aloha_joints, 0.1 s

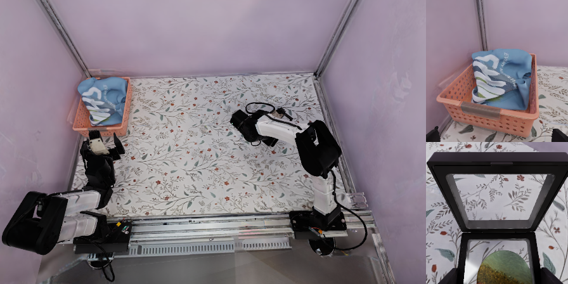R joints 40 120 84 -59 50 89, 370 -272 84, 45 -62 -64, -78 -63 6, 69. L joints -15 72 6 60 -31 1, 322 401 156, 96 26 -8, 26 -97 -6, 94. Camera -180 9 995, 49 -3 -87, -5 -100 0
[-0.259, 1.261, 0.103, 1.040, -0.548, 0.011, 1.00, 0.703, 2.092, 1.470, -1.024, 0.865, 1.547, 0.73]

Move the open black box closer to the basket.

[-0.259, 1.261, 0.103, 1.040, -0.548, 0.011, 1.00, 0.803, 2.036, 1.405, -0.932, 0.855, 1.510, 0.68]
